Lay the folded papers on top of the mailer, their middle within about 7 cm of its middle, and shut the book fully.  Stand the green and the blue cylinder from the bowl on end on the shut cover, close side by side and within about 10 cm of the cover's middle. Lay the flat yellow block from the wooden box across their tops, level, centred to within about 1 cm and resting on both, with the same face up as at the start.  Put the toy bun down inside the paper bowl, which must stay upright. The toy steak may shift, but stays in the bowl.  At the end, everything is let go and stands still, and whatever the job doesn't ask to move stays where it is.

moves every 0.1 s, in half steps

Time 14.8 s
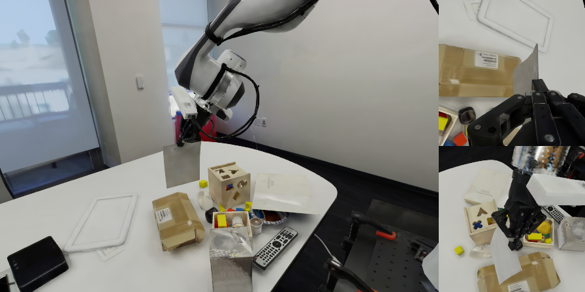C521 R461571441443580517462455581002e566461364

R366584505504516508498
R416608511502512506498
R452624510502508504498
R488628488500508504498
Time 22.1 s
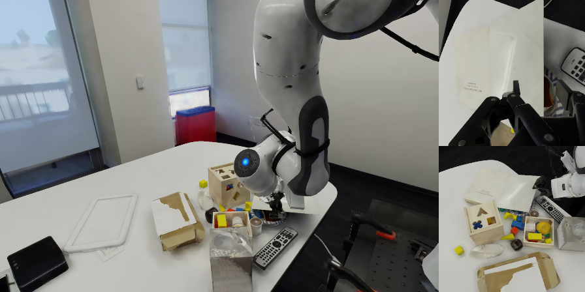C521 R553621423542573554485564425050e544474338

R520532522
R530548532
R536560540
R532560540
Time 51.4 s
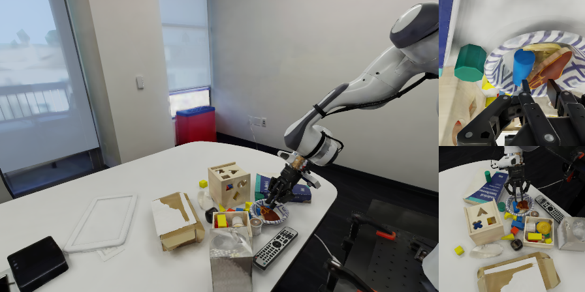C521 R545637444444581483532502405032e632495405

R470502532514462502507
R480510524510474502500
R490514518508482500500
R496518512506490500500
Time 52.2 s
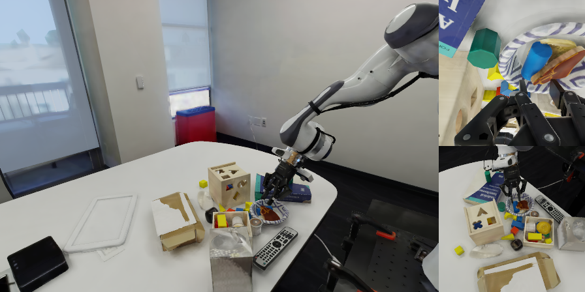C521 R543636447446581479544507411035e629496406

R494516504
R494512504
R496506502
hold
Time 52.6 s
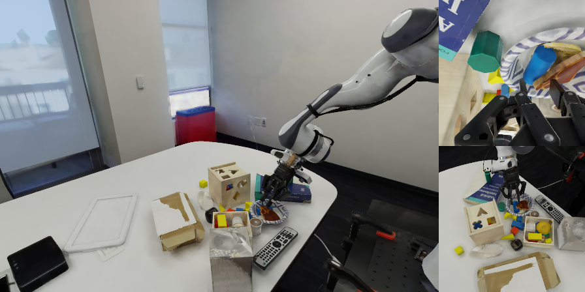C521 R542638448446581479545507411035e629498406

hold
R502496500
R502496500
R502496498
R502496498
R502496498
R502496498
R502496498
R502496498
R510494484496512498465
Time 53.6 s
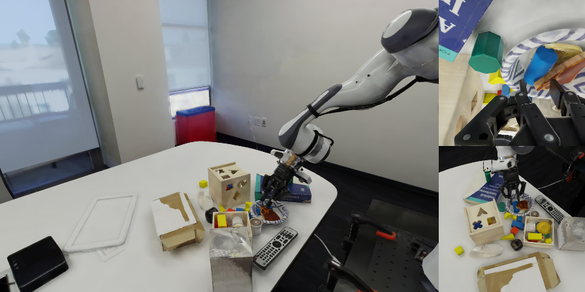C521 R542638448446581479545507411034e629498406

R518490468494522498465
R526490454492534496468
R530488444490542496477
R526486446490540498486
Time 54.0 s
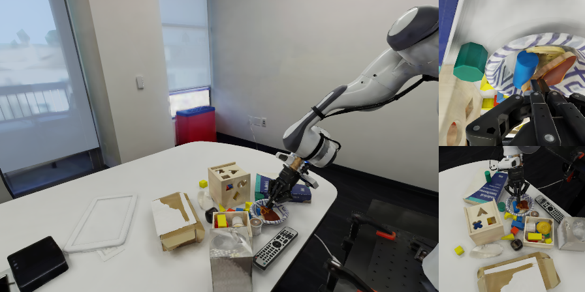C521 R546639443445582483533504406003e632497405

R520486452490536498495
R512484468494526498500
R506484482496518498500
R500484492498512498500
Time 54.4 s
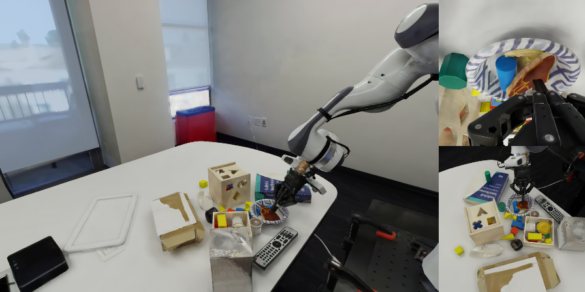C521 R548639438444582487524501403000e635496404

R496484498498508500500
R496486500498508500500
R496488500498508500500
R498490498500506500500
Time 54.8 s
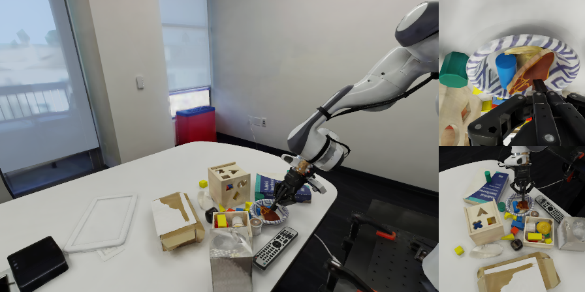C521 R548638438443582487522500402000e635495404

R500492498
R500496498
hold
hold
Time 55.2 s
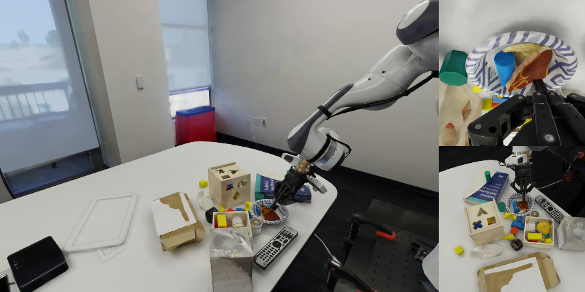C521 R548637438443582488521500402000e636494404

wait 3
R502514506
R504526508
R506534512
R506544514
R502548516
R500550516
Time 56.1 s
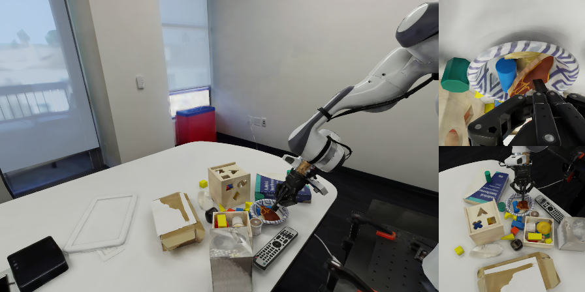C521 R549640438443582489519499402000e636496404

R496546520
R496542524
R496540526502494500500
R496538526502494498500
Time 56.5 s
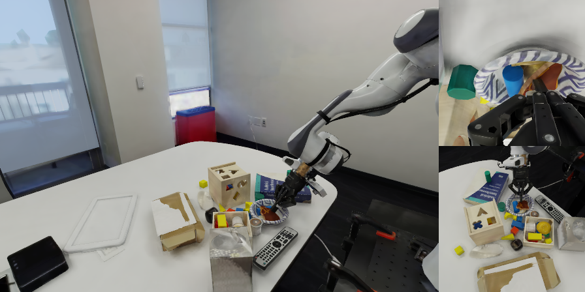C521 R549642441443581490517500402000e636499405

R496534518502492498500
R496530510500492498500
R496508502500492500500
R496488500498492500500
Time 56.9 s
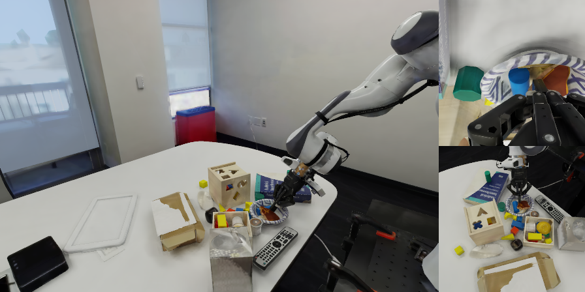C521 R549643443443582490517501402000e635499405

R488478504502484500535
R482468510504474502535
R476472516506462502532
R474482524508456500524
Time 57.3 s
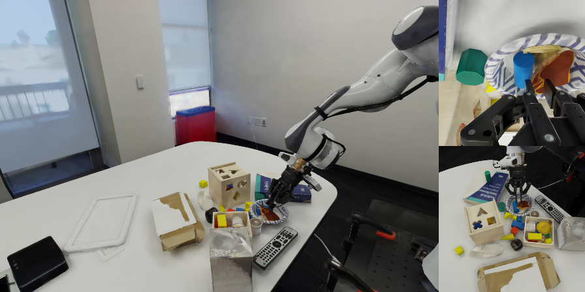C521 R545638444442581487526503404024e634497405

R476492526510456500515
R478500526510458500507
R488508516506468498500
R498514510504478498500
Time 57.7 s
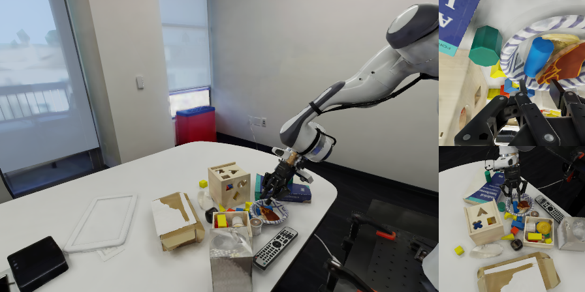C521 R541635448444581482540507409035e631496405

R506518504502486498500
R510520502502488498500
R510520500500490496500
R510520500500490496500
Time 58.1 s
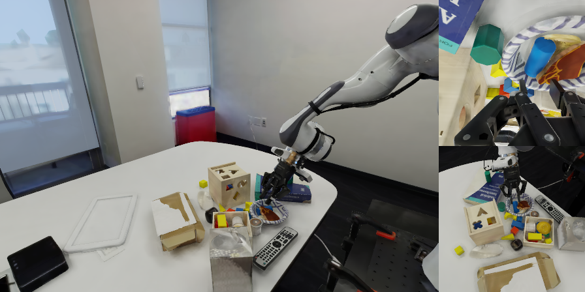C521 R542635448445581480543507410035e630496406

R506518502500492498500
R500514502
R496510502
R496506502
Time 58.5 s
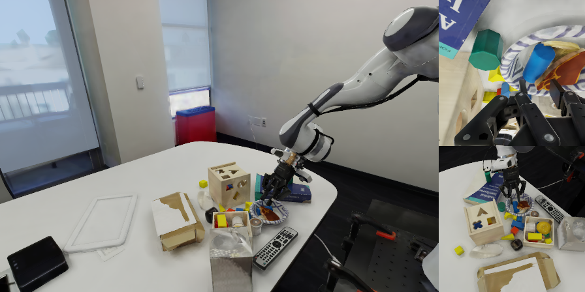C521 R542637448446581479545507411035e629497406

hold
hold
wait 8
R510500500506506498500
R518502500512512496500
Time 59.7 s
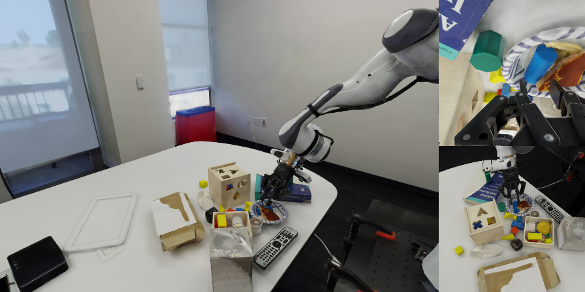C521 R542638449446582480545508411035e629498406

R528504502518518494500
R534504498520522492500
R540502494520522492500
R542498494520524492500
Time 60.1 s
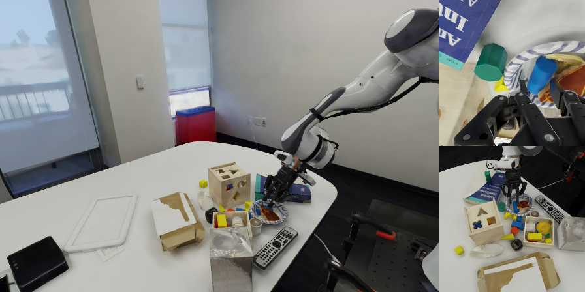C521 R545640450446584493537516409035e631498406

R542496494520524492500
R542494494520524492500
R536502494514520492500
R530510494508516494500
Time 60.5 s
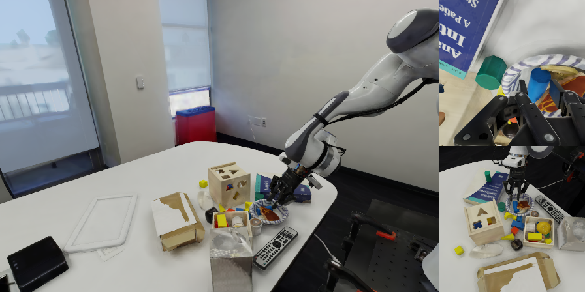C521 R550641450448586505530524408035e632498406

R522508496504512496500
R514504498502510498500
R506508498502508498500
R500514496502508498500
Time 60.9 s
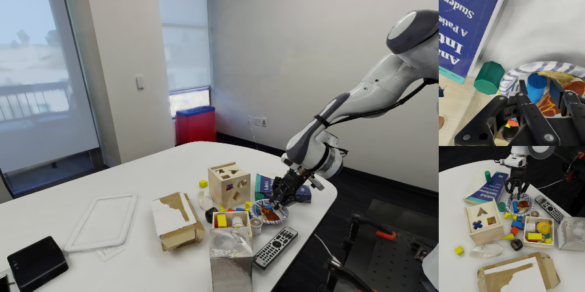C521 R551642450449586506529524407035e632498406

R498520496500508498500
R496524496500508498500
R492526500502508498500
R490526504502508500500
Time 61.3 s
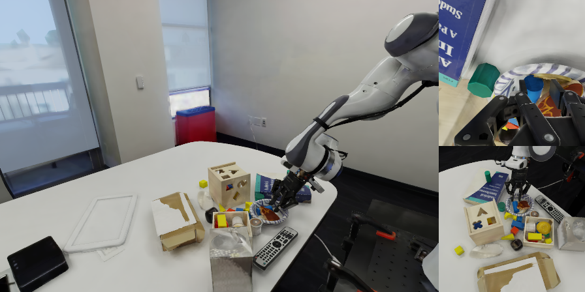C521 R551644448450586506529523407035e632500406

R486522506502508500500
R484518508502508500500
R482514508502506498500
R480510508502506498500
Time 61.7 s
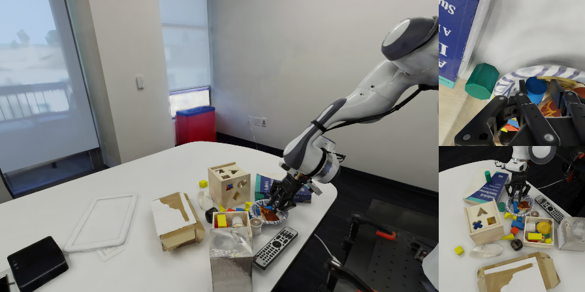C521 R549646448449586506529524407035e630502407

R486508508502508498500
R492506506502508498500
R498506506502508498500
R500506506502508498500
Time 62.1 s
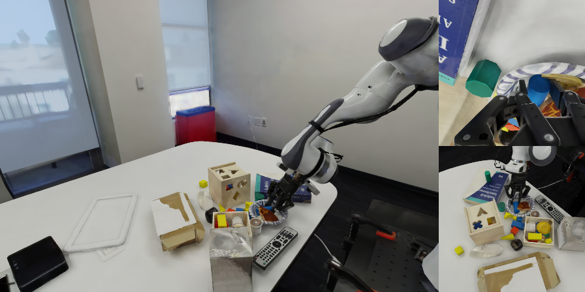C521 R547646448449586506530524407035e629502407

R502506506502508498500
R502506506502508498500
R500506504500506498500
R500506502
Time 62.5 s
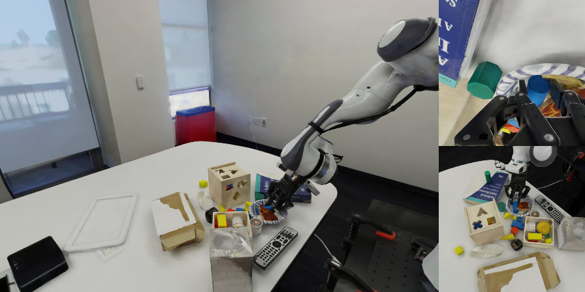C521 R547647449450586508527524407035e628503407

R500504502
hold
hold
hold
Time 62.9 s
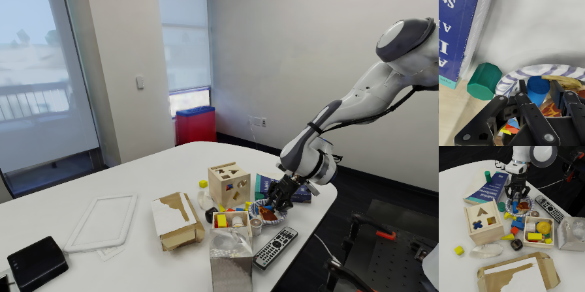C521 R547647449450586508527524407035e628503407

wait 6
R500502498
hold
R500504498
R500504498
R500504498500500500465
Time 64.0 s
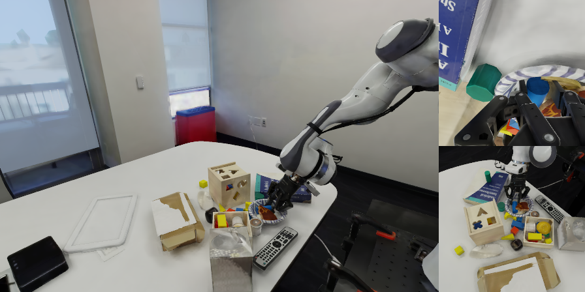C521 R547647449451587508526524406034e627503407

R500504498500500500465
R500502498500500500468
R500502498500500500470
R500502498500500500470
R500502498500500500470
R504492498
R510482496
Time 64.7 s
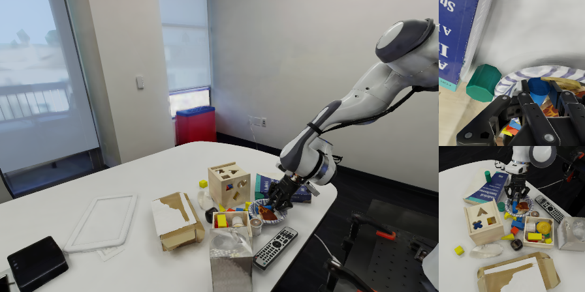C521 R547647449451587508526524406030e627503407

R514468502500508500490
R518454506500514500490
R518434516502514500490
R514416522500512500490
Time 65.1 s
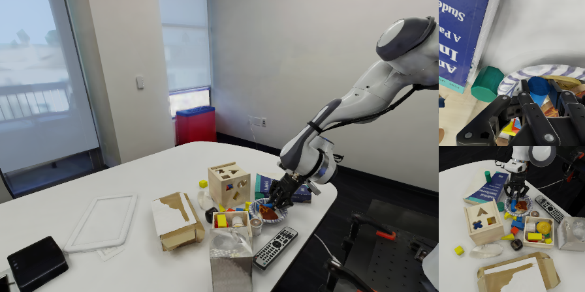C521 R549645452451587511522525406030e627501407

R512400522500504496490
R512390516500496492490
R510400504498492490490
R510412496498492488490
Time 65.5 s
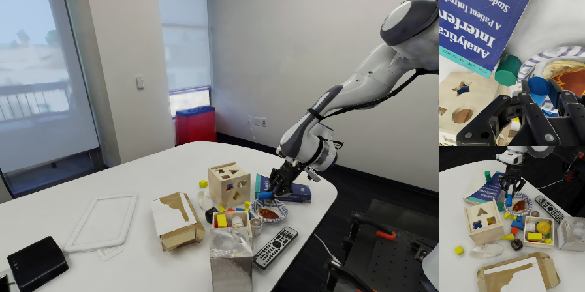C521 R549634457453587513524527407030e626492405

R508436486496494490490
R510458480496498492490
R514476478494500494490
R516484480494500496490
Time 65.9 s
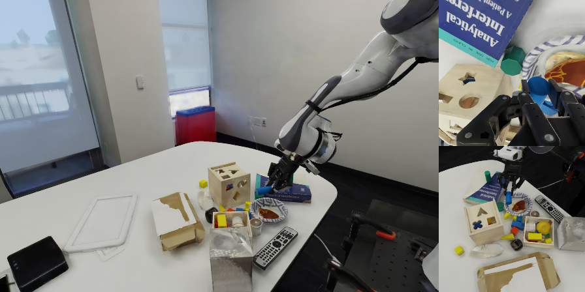C521 R548630457455588513526527407030e624486403

R516486482494500496490
R514484484
R510482486
R508484490
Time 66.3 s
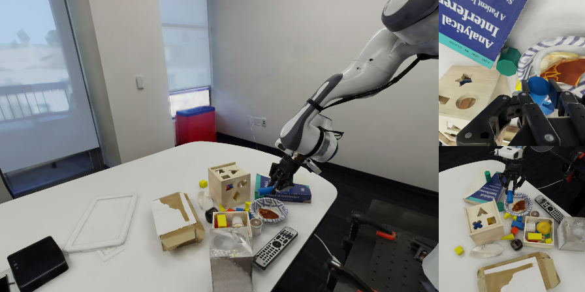C521 R550629456456589511526524407030e624484403

R504490494
R502496498
hold
R498504500
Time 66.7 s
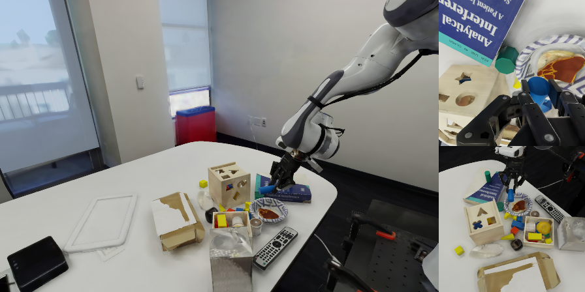C521 R551627455457589510527524407030e623482402

R498506502
R498504502
R498504504
R496504504
R496504504
R496504504
R496504504
R504498508504496492490
R512490514506492480490
R528476524510486460490
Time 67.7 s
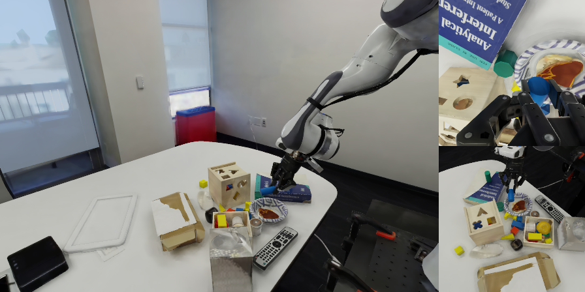C521 R552629455460591510530523407030e619480401

R538456532512480444490
R542432540515476432490
R538416544517474428490
R526424534514482446490
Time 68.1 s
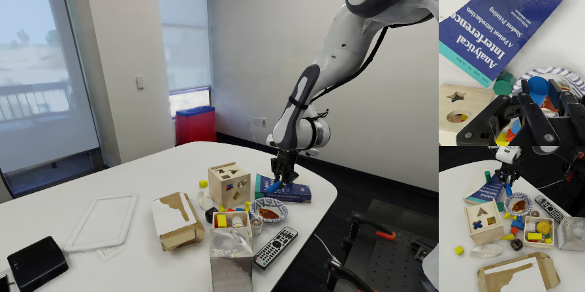C521 R559623460490599513548516414030e593470392

R532434532518482446490
R546450532518480442490
R556462540526476434490
R546466544529474432490
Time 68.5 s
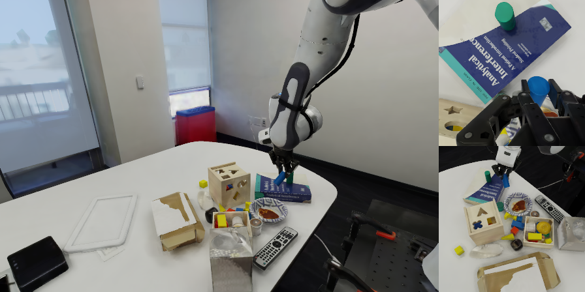C521 R566615465518596523562507422030e572468379

R532480550538472434490
R526494554542470436490
R522506560546468442490
R516512564550466446490
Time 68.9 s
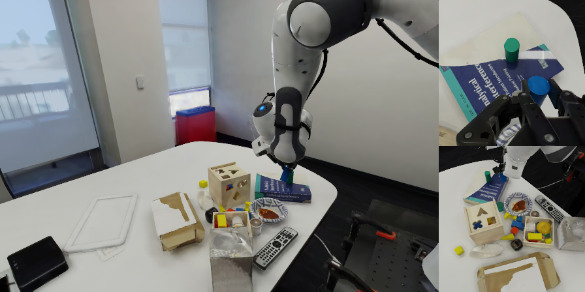C521 R570611470542580543573499432030e551479364

R510514564548468454490
R508516562544470460490
R506522558538472466490
R508530556532476472490
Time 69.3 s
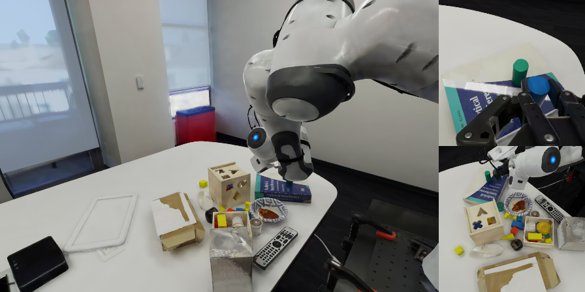C521 R572613475550560563581495441029e537501351

R510546550524482482490
R510558546516488490490
R508560540510492496490
R506554534506494500490
